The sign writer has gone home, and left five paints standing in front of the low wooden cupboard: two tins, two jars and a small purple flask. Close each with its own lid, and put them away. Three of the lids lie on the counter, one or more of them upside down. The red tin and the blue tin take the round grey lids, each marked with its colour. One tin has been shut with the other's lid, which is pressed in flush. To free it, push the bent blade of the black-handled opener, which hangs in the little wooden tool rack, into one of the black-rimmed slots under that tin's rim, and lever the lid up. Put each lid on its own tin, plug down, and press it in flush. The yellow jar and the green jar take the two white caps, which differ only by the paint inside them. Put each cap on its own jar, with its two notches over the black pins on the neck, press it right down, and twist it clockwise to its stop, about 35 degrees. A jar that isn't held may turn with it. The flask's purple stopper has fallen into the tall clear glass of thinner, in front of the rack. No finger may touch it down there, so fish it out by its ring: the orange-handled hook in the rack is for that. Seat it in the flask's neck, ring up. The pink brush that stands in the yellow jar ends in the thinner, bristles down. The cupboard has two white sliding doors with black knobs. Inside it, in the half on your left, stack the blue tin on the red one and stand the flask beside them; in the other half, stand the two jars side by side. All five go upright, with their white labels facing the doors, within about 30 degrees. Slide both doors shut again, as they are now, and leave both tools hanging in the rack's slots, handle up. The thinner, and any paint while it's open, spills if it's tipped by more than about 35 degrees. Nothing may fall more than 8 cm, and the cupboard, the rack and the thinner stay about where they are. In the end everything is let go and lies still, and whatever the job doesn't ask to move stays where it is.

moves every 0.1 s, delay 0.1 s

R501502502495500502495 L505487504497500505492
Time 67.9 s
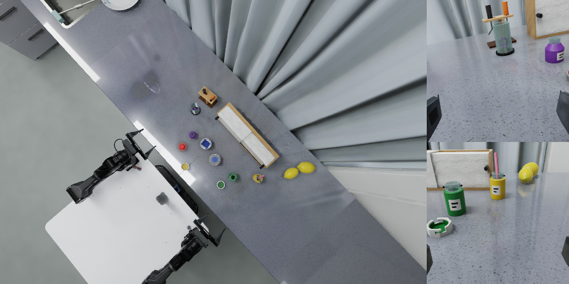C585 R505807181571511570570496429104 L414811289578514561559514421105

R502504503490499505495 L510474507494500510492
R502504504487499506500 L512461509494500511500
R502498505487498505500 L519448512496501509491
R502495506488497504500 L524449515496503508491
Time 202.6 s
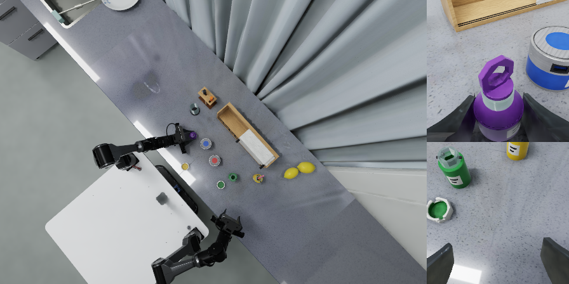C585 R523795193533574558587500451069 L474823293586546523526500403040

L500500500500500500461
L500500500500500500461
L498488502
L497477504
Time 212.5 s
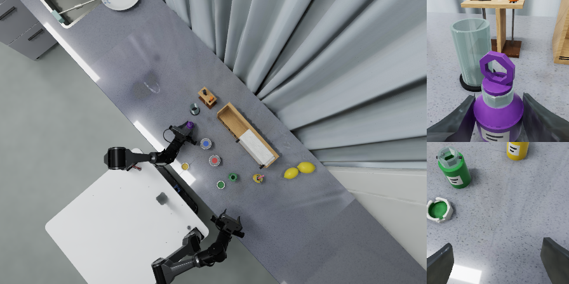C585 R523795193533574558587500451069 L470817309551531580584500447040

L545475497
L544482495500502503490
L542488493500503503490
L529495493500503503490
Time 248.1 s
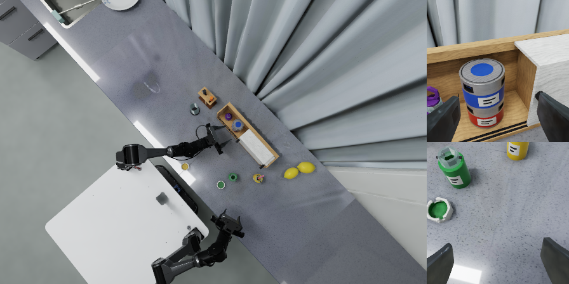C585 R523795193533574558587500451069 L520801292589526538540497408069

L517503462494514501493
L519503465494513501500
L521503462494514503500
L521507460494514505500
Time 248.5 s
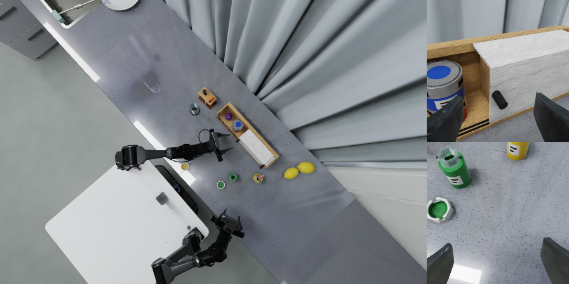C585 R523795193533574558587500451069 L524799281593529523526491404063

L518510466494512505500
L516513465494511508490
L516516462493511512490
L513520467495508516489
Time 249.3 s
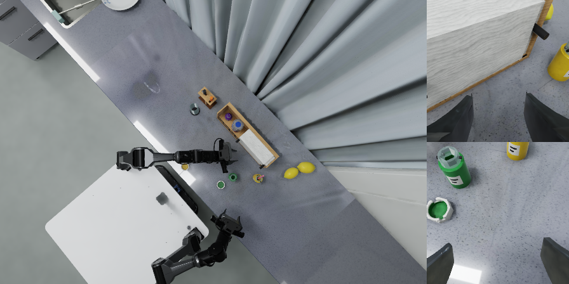C585 R523795193533574558587500451069 L530806264582557504513487402044

L498507519503482510495
L497502522504481507494
L497499522504482504495
L498499517503486502500
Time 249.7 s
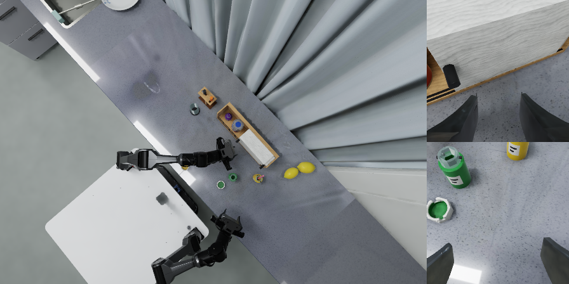C585 R523795193533574558587500451069 L529807271572566522534494406035

L498499513503489501500
L499500510503491500500
L499500509503492500500
L500500508503493500500
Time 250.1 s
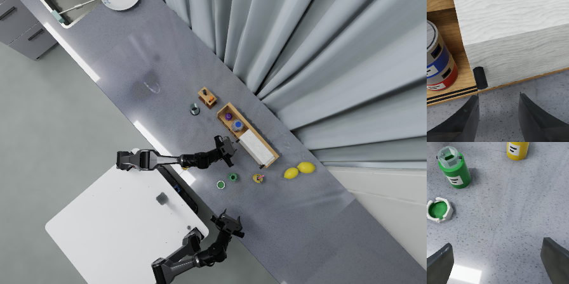C585 R523795193533574558587500451069 L527805276567566533546496412034

L500500508503494500500
L500501507503495500500
L499501507504495501500
L500501506504496501500
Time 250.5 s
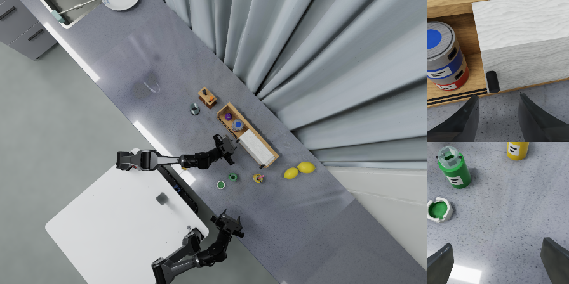C585 R523795193533574558587500451069 L527804279565565538552497415034

L500503504503497501500
L501503501503498500500
L502504500
L502504500
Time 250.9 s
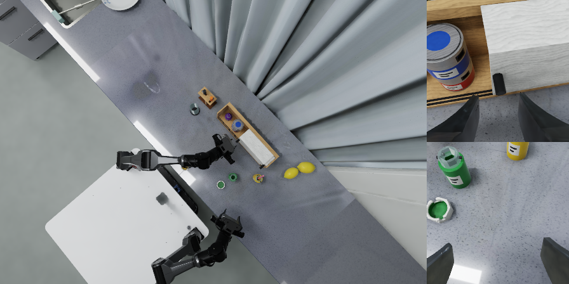C585 R523795193533574558587500451069 L526803280564565540555498416034

L501505500
L501504500
L501503500
L500503500
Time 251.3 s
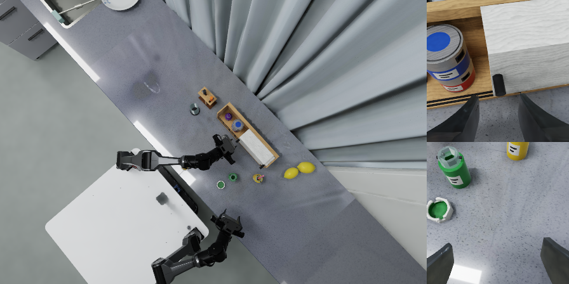C585 R523795193533574558587500451069 L527803280564564542555499417034

L500502500
hold
hold
L507507505500501500500
L515514510
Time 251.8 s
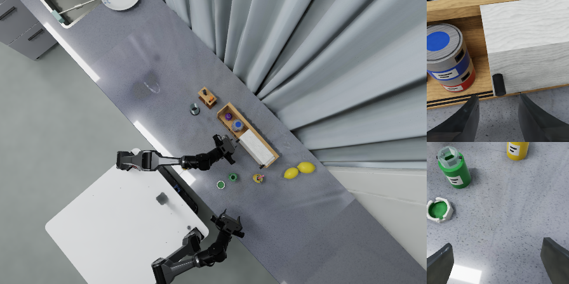C585 R523795193533574558587500451069 L527804280564564542555500417034

L519519513
L518519515499500500500
L512509511
L507498506
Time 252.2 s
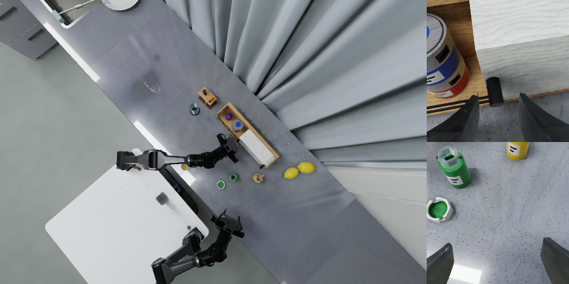C585 R523795193533574558587500451069 L532813283563565542555501416034

L502492502
L500490502
L499491502500499498467
L499491502500499498467
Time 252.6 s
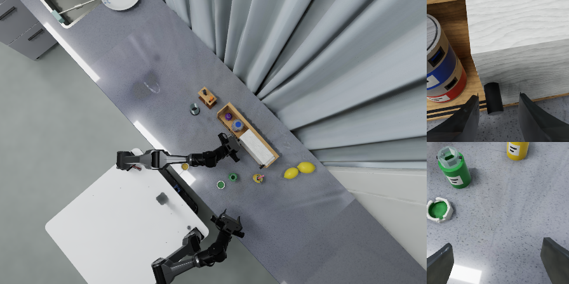C585 R523795193533574558587500451069 L533813283563565542555501416026

L499491502499499499482
L501491501499500498488
L501492500500500498488
L501492499500501498488
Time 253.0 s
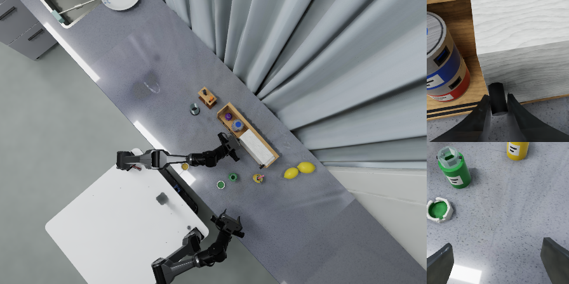C585 R523795193533574558587500451069 L533814284562566543556501417013

L492491511
L483489523500501497490
L484490521500501497490
L481491523500501497490
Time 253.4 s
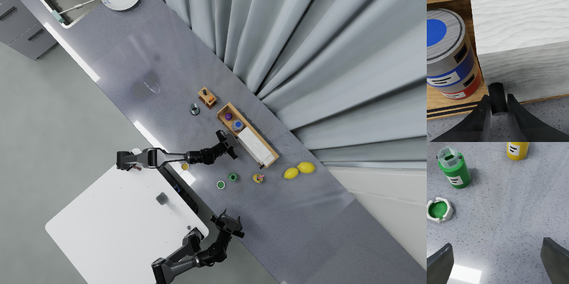C585 R523795193533574558587500451069 L529814288562566542556501417013

L478492526500502497490
L482492521500502497490
L481491522500502497490
L479491525500501497490
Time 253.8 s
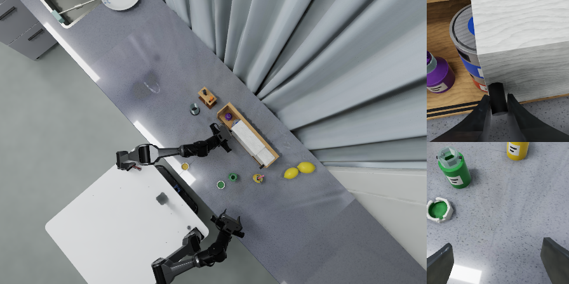C585 R523795193533574558587500451069 L522814297562566542556501417013

L483491520500502497490
L483492521500502497490
L483491521501501497490
L483491520501502496490
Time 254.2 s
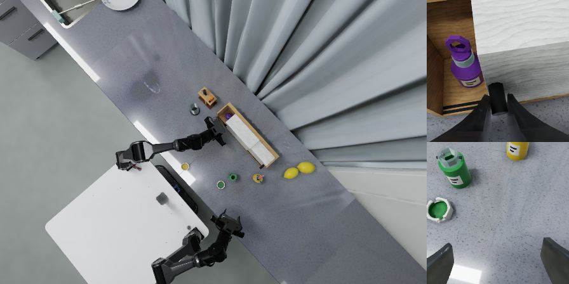C585 R523795193533574558587500451069 L515814305562567542556501417013

L490491512500502496490
L492492510500502497490
L494492509
L495493508
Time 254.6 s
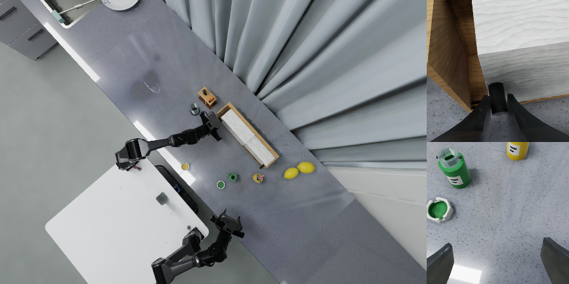C585 R523795193533574558587500451069 L509813311562566542556500417013

L496493506501502498490
L497493504
L497494504
L497494505
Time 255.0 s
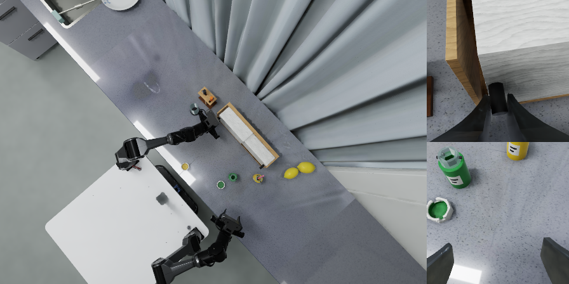C585 R523795193533574558587500451069 L507813313562567542556500417013

L497494505
L498495503
L500495501
L501494500
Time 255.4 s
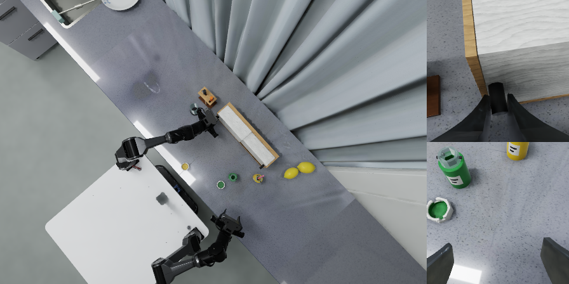C585 R523795193533574558587500451069 L506813315562566542556500417013

L501494500
L501494500
L501495500
L501495500
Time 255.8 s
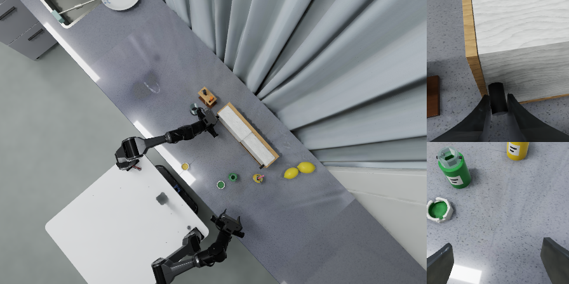C585 R523795193533574558587500451069 L506813315562566541556500417013

L500495500
L501495500
L501496500
L500496500
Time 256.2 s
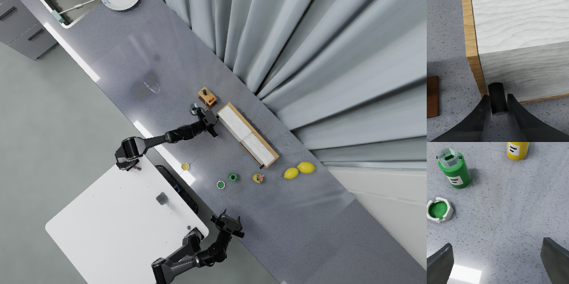C585 R523795193533574558587500451069 L506813315563566541555499417013

L500496501
L500496501
L500496500
L500496500
L500497500
L500497500
L500497500
L500497500
R513507495497506499500 L500497500501500500518
R526513490495511498500 L500497500501500500518
R533516488494514497500 L501497501500499500513
R538517486493515496500 L501514501497497502500
R541515484493516493500 L500524500496497504500
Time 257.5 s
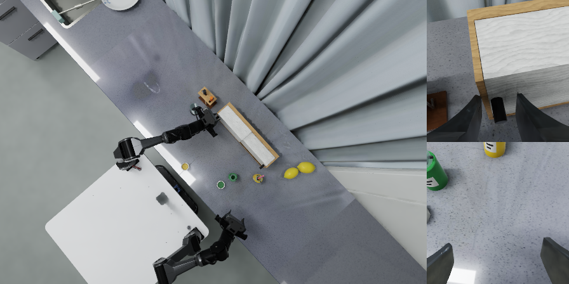C585 R530798190541576551581496442069 L506805315567561543553501415030

R536511486494514493500 L500523500496498504500
R537507487495513491500 L490513492496499505500
R539505488495512489500 L480500483497501505500
R538504489495511488500 L474491479497502504500
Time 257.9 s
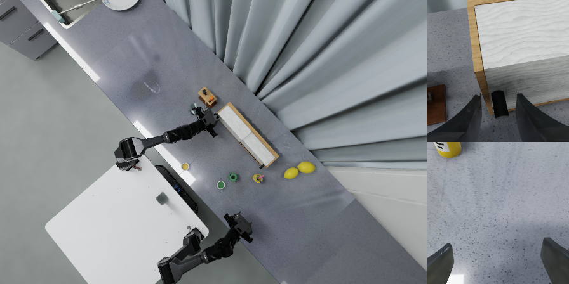C585 R542802186552576539570488430069 L504809315564564542555501416030

R541501490496510485500 L471480479498505503505
R545498492497509483500 L470477479499508502505
R541495495497507483500 L473483483499508502500
R541492502499504481500 L473485480499510501500
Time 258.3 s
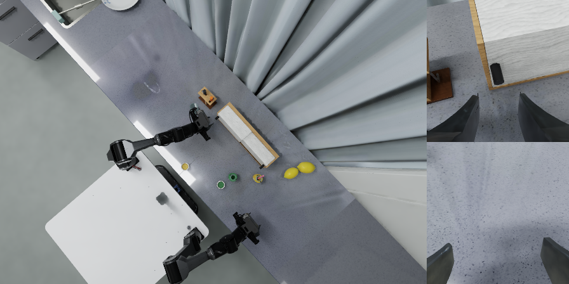C585 R554805183564571530559479422069 L496803309565566538549501413034

R543490508501501478500 L472485477498512501500
R536488509501499480500 L477488480498511501500
R531487518503495480500 L478487477498512500506
R528486527506492479500 L477487474499513499506
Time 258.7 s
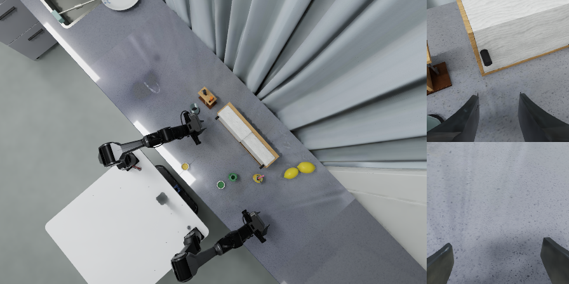C585 R566806184575560527552471420069 L488797303568567529538502407035

R522484526506491481500 L480491477499511499500
R515485534509486483500 L490495485498506498500
R509486543511481484500 L499499494498502498500
R503486536508484487500 L502504498497500499500
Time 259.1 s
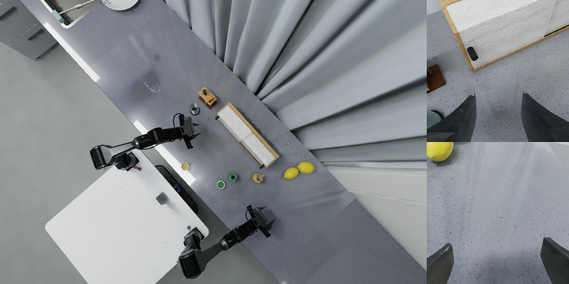C585 R573807192580548536554470421069 L482791297573565523527503404039

R496488538509482489500 L502505499497500499500
R491489541512480491500 L502505499497500499500
R485492547514476493500 L502505498497500499500
R479494549514474496500 L502504498497499499500
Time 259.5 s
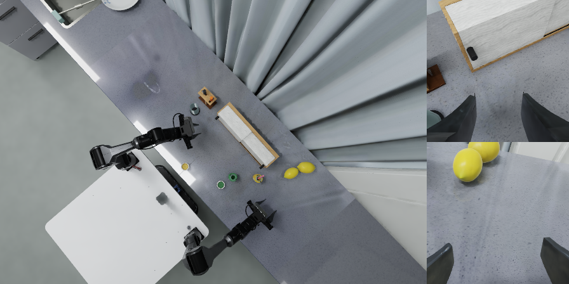C585 R574810202576539552563474427069 L482791297573565522527503404039

R473495546514474499500 L502504498497499499500
R470495542514476500500 L502503498497499499500
R475490531511482499500 L502503499
R476489525510484500500 L502502500
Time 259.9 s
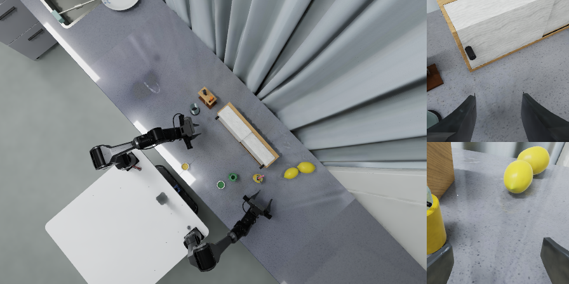C585 R568814214561534572579485440069 L482792296573565521527501404039

R477489521509485500500 L501502500
R477489520509485501500 L500502500
R479489518508487500500 L501502501
R483487514507490499500 L501502501
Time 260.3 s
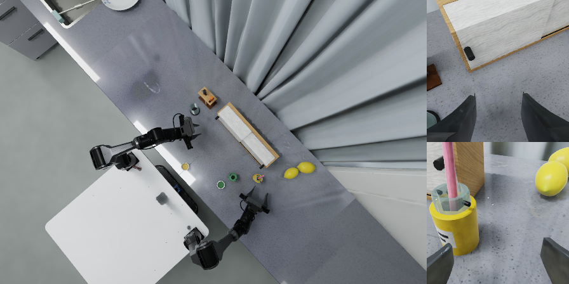C585 R563816220550532581586492450069 L483792296573565521527500404039

R485486512507491499500
R484485511507491499500
R484485512507490499500
R484484512507490499500
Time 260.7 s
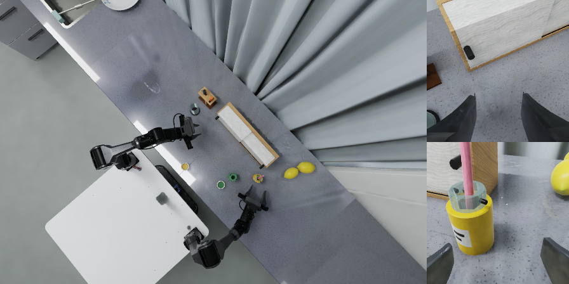C585 R561817222544530584589497454069 L483792296573565521527500404039

R484484511507490499500
R486483510507491499500
R489482508506493497500
R492481506505495497500
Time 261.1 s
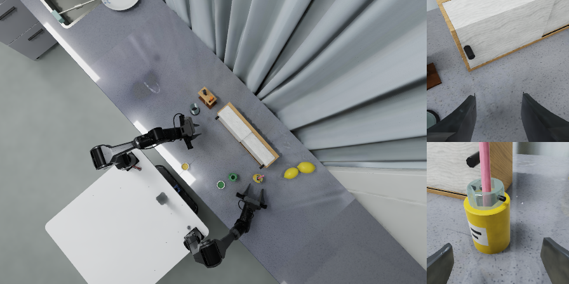C585 R558818224538529588592501460069 L483793296573565521527500404039

R494480505505496496500
R494481505505496496500
R494481505505496496500
R495483504504497496500
